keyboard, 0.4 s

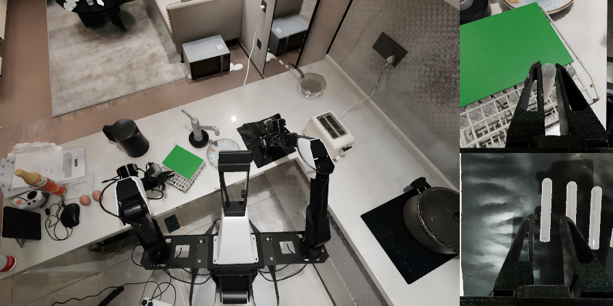R 196 975 586, -23 82 53, 92 0 39, 20. L -256 897 359, 74 41 52, 57 1 -82, 10. Camera 1042, 0 89 46, 100 0 0

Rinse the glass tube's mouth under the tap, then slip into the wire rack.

R> z3 L> a1 f8 x10
